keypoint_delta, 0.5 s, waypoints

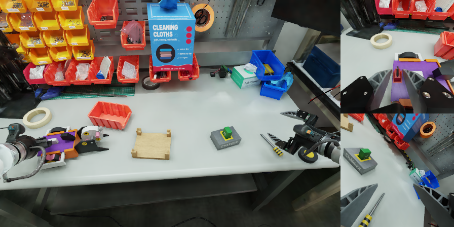R 400 532 445, -40 42 82, 52 -63 58, 84. L -486 584 406, -16 67 72, 98 0 21, 24. Camera 658, 0 73 69, 100 0 0

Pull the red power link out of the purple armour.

L500492500477499495523499504
